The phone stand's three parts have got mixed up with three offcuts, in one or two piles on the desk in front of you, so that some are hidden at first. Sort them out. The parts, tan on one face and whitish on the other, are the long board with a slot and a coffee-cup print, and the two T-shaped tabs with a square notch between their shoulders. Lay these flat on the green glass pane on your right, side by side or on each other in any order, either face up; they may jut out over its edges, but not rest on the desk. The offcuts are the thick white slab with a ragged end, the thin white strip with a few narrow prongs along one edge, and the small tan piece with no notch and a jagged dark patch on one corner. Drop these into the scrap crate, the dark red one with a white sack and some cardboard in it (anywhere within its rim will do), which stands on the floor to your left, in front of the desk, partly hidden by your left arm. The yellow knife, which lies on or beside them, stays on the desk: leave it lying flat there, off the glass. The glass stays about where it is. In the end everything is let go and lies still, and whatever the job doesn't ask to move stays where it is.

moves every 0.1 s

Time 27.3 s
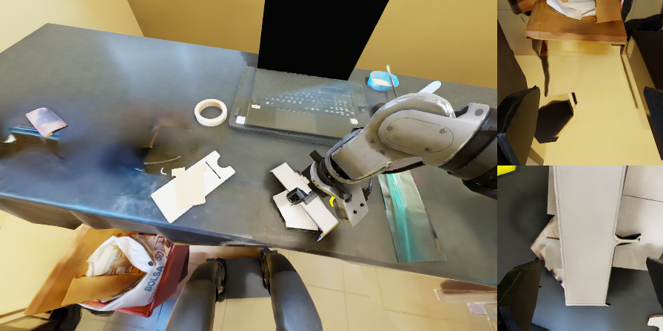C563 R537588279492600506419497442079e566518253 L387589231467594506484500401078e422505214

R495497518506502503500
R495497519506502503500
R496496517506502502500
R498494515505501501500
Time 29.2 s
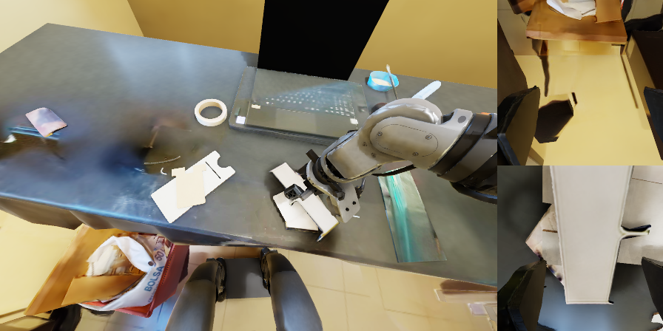C563 R535590281490599509419497442067e565520253 L387589231467594506484500401078e422505214

R500504515504501500488
R502504513504502500500
R502500512504502500473
R501499512504502500474
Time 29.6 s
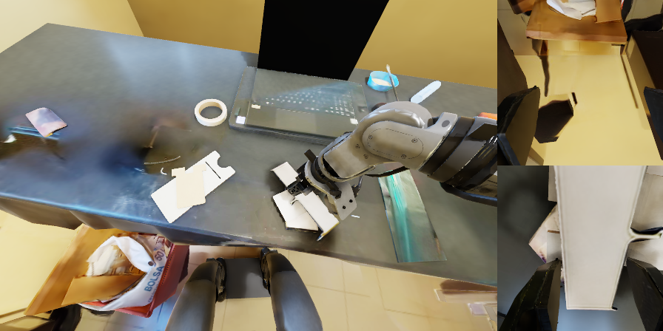C563 R536592283491599510418498442048e564521254 L387589231467594506484500401078e422505214

R498499509503501501486
R496499508502501502489
R497498508502501501489
R497498508502501501489
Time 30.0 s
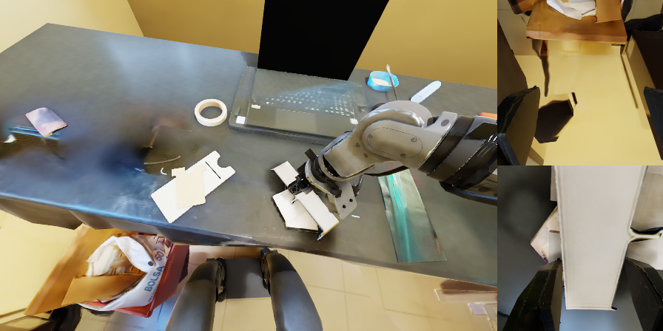C563 R536592283491599510418498443046e564521254 L387589231467594506484500401078e422505214

R497493507
R496487507503500501490
R495480506503501501490
R493474507503501502490
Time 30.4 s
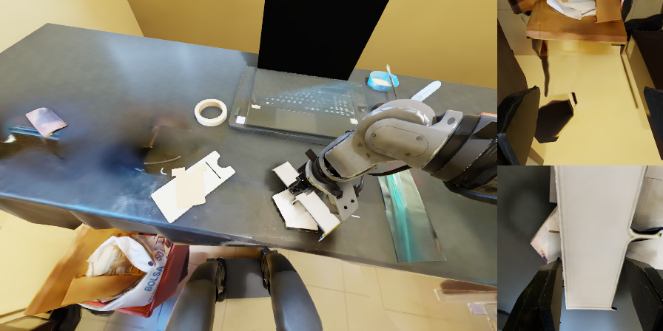C563 R536591282491599510418499442046e564520253 L387589231467594506484500401078e422505214

R488469508503501502490
R485467507503501502490
R487475506503501502490
R492483507503501502490
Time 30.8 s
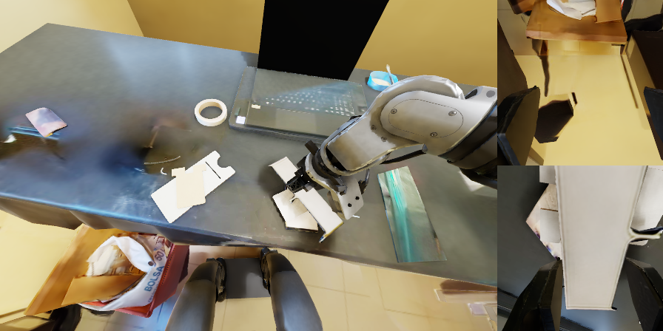C563 R533584282491599510418498442046e564517254 L387589231467594506484500401078e422505214

R495489509503501502490
R497490510503501502490
R497490511503501502490
R497490512504501501490
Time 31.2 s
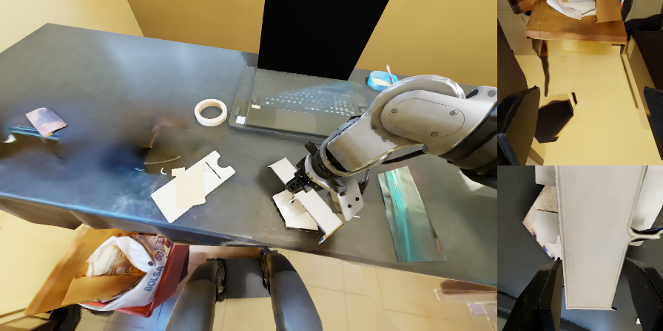C563 R533584281491599509419498442046e564517254 L387589231467594506484500401078e422505214

R498490512504501501490
R498490512504501501490
R498490512504501501490
R498490512504502501490
R498490512504502501490
R497490512504502501490
R497490511504501502490
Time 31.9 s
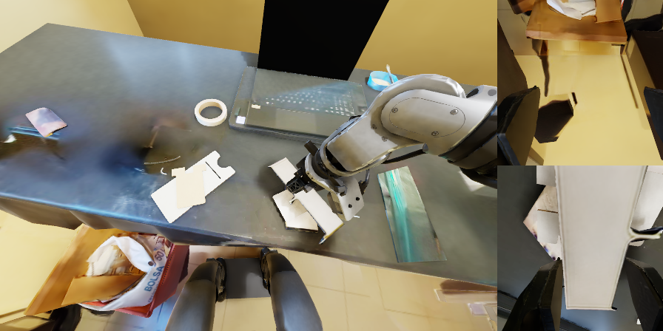C563 R533584281491599509419498442046e564517254 L387589231467594506484500401078e422505214

R497490511504501502490
R492490512504508502490
R488490512504515501490
R481491510503521502490
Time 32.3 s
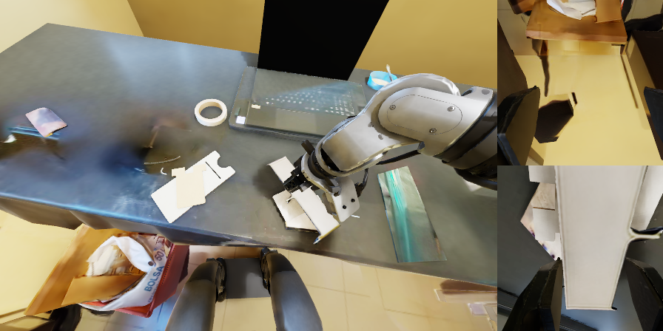C563 R531583282493599511414500449046e564518254 L387589231467594506484500401078e422505214

R481491509503524502490
R480491509503525503490
R481490510503525503490
R479490509503525503490
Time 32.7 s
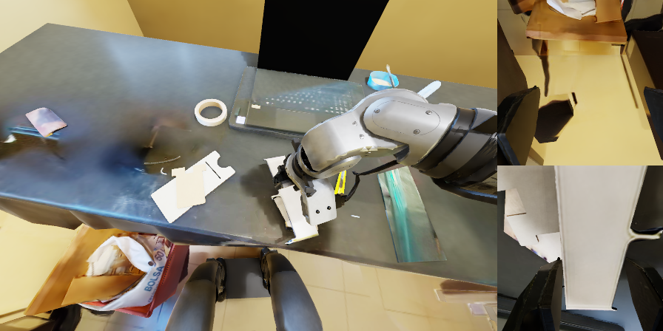C563 R527584282497599513404501471046e562521255 L387589231467594506484500401078e422505214

R480491509503525502490
R479491509503525502490
R480491510503525502490
R481491509503525502490
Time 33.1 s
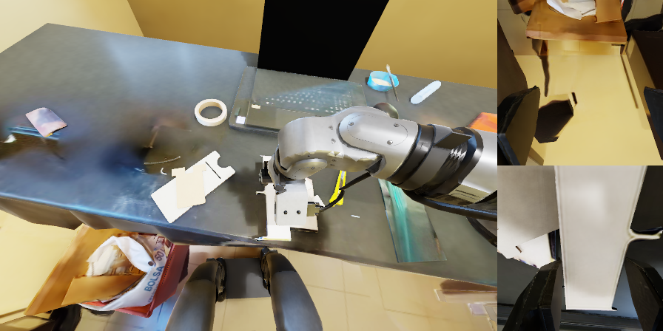C563 R520584282502599513400501501046e558525255 L387589231467594506484500401078e422505214

R482491509503525502490
R482491509503525502490
R482491509503525502490
R482492510503525502490
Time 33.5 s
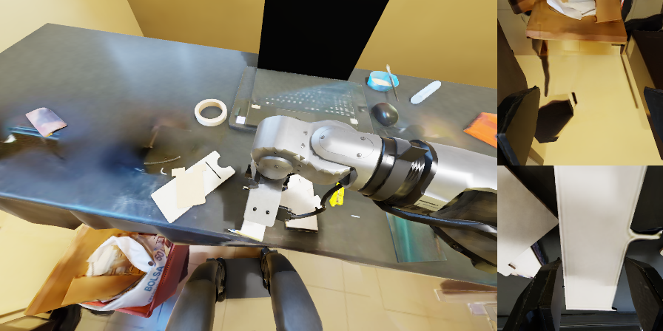C563 R515584282505599513403502525046e554529256 L387589231467594506484500401078e422505214

R482492510503525501490
R484495510503525501490e479496507
R486496511504525500490e479494508
R491504510503520500490
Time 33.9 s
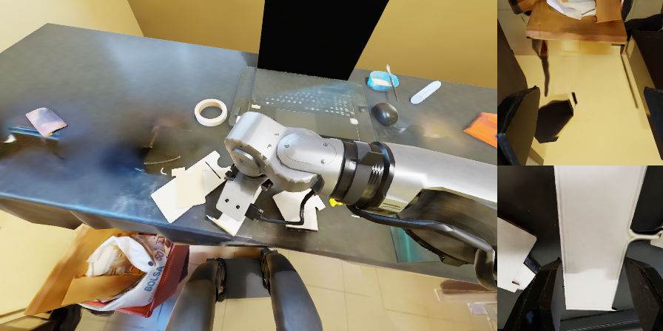C563 R509585282510599511415502552046e546530257 L387589231467594506484500401078e422505214

R491512508502515501490
R496515510503509501490
R497515509503505501490
R500507510504502500515
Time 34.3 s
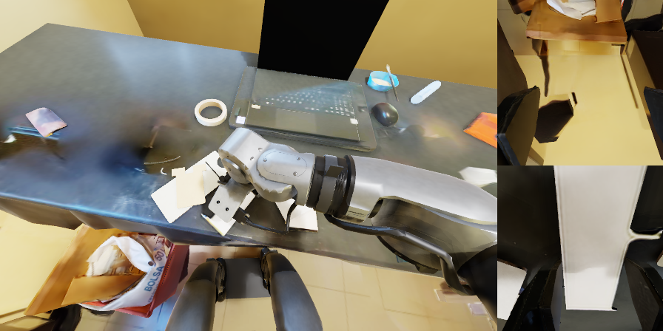C563 R507592281510599509420503560047e542533256 L387589231467594506484500401078e422505214

R499499510504501500515e497494504
R499494511504501500511e498492505
R498493509503501501500
R498493509502501502500
